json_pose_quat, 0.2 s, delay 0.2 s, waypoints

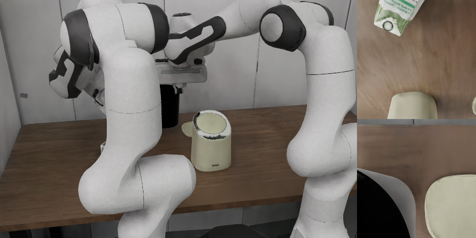R 604 -21 169, 3 2 -100, -12 -99 -3, 2. L 469 198 180, -24 -64 -73, 96 -29 -6, 78. Camera -704 366 782, 84 -25 -47, -28 -96 0
{"right": {"position": [0.604, -0.021, 0.169], "rotation": [0.012, -0.998, 0.059, -0.013], "gripper": 0.002}, "left": {"position": [0.469, 0.198, 0.180], "rotation": [0.197, 0.739, 0.564, -0.311], "gripper": 0.078}}

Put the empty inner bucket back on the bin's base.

{"right": {"position": [0.591, -0.142, 0.167], "rotation": [0.022, -0.998, 0.057, -0.001], "gripper": 0.000}, "left": {"position": [0.386, 0.083, 0.167], "rotation": [0.193, 0.695, 0.658, -0.215]}}
